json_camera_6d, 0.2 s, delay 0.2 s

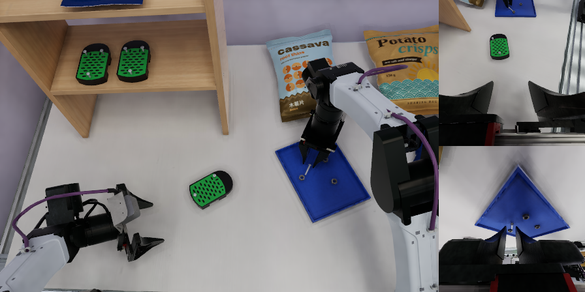R 224 33 897, 4 55 84, 88 37 -28, 21. L -146 170 822, 89 -15 43, 36 81 -47, 83. Camera 852, -8 -46 -88
{"right": {"position": [0.224, 0.033, 0.897], "rotation": [0.468, -0.748, 0.471, 0.883, 0.374, -0.284], "gripper": 0.021}, "left": {"position": [-0.146, 0.170, 0.822], "rotation": [0.277, -0.575, -0.770, 0.360, 0.805, -0.471], "gripper": 0.083}}

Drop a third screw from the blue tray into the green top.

{"right": {"position": [0.227, 0.035, 0.905], "rotation": [0.480, -0.738, 0.474, 0.876, 0.380, -0.296], "gripper": 0.022}, "left": {"position": [-0.146, 0.170, 0.822], "rotation": [0.276, -0.574, -0.771, 0.359, 0.805, -0.472], "gripper": 0.083}}
